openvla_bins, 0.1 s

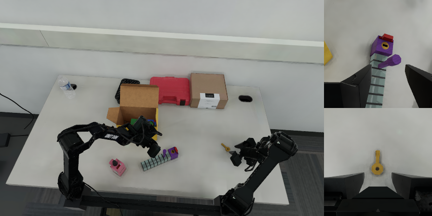R 419 244 1157, -43 5 90, 74 -55 39, 50. L -31 192 1023, 62 35 70, 52 49 -70, 41. Camera 1136, 2 -55 -84

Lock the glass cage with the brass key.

126 128 133 128 128 129 161 128 128 128 128 128 128 133
